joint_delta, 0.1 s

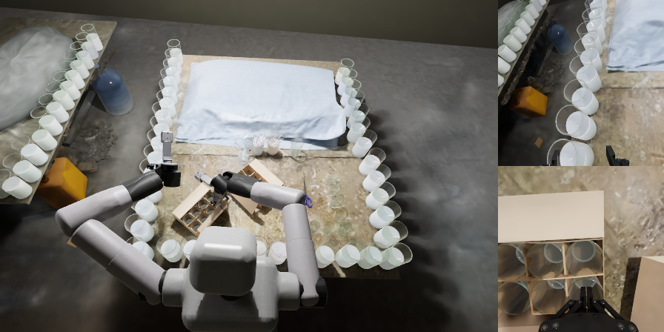R joints 85 -3 -112 -62 125 55 -27, 443 109 68, 10 12 -99, 75 -66 0, 0. L joints -126 53 133 -109 -141 21 69, 513 358 285, 55 43 -71, 24 -90 -37, 70. Camera -105 -32 1320, 52 -1 -85, 3 -100 2

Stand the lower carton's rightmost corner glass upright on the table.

R500496488503501491508500 L500500500500500500500501
